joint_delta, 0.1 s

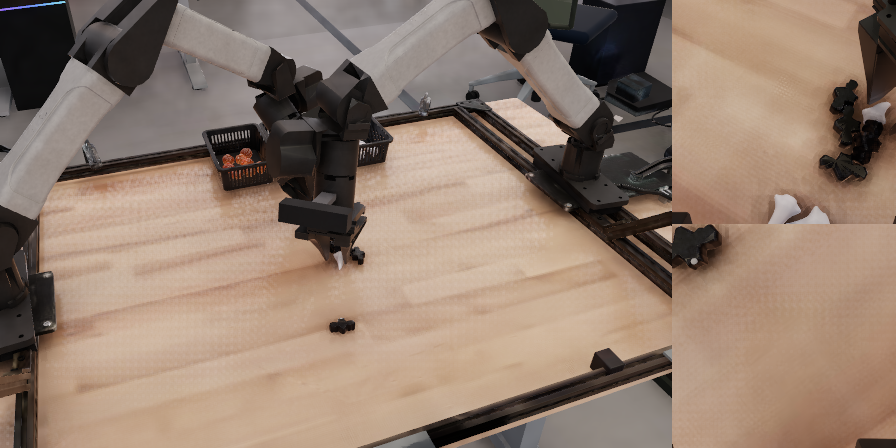R joints 10 136 106 -50 -10 -48, -33 1 17, -19 15 -97, 61 80 0, 28. L joints 17 140 107 -51 47 81, 97 -17 20, -65 -35 -68, -48 88 0, 35. Camera -727 264 595, 77 -29 -57, -35 -94 0

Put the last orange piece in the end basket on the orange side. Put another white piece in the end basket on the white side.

R499499501499498499499 L499503500500501502501
